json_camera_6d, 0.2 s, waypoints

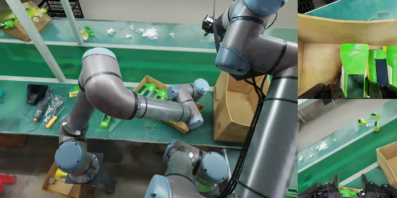R 247 -239 635, 3 -10 99, 84 55 3, 49. L 177 94 1042, -24 51 82, -80 -59 13, 47. Camera 936, 1 -57 -82
{"right": {"position": [0.247, -0.239, 0.635], "rotation": [0.549, -0.830, -0.097, 0.835, 0.549, 0.030], "gripper": 0.049}, "left": {"position": [0.177, 0.094, 1.042], "rotation": [-0.551, 0.627, -0.551, -0.800, -0.586, 0.133], "gripper": 0.047}}

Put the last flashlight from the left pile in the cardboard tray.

{"right": {"position": [0.247, -0.239, 0.634], "rotation": [0.544, -0.833, -0.097, 0.838, 0.545, 0.026], "gripper": 0.049}, "left": {"position": [0.181, 0.087, 1.026], "rotation": [-0.546, 0.632, -0.550, -0.805, -0.577, 0.135], "gripper": 0.047}}
